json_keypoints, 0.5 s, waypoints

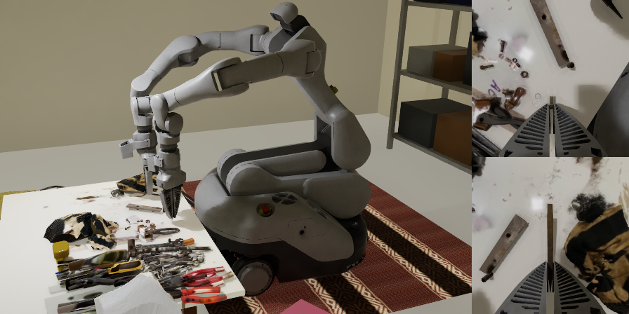R 513 -62 36, -2 0 -100, 8 -100 0, 9. L 459 156 32, 0 0 -100, -82 -57 0, 6. Base. Camera 671 1800 844, -24 -91 -34, -97 26 0
{"right": {"points": [515.1, -61.5, 155.8, 511.8, -47.3, 35.9, 514.1, -75.8, 35.8]}, "left": {"points": [459.6, 155.5, 151.6, 448.6, 148.4, 31.6, 470.1, 163.2, 31.6]}, "base": [0.0, 0.0, 0.000]}

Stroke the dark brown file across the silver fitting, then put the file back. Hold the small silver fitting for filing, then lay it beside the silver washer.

{"right": {"points": [512.5, -63.5, 141.3, 508.8, -53.8, 21.4, 510.5, -73.8, 21.4]}, "left": {"points": [459.5, 155.0, 143.0, 451.0, 149.6, 23.1, 467.4, 160.9, 23.0]}}
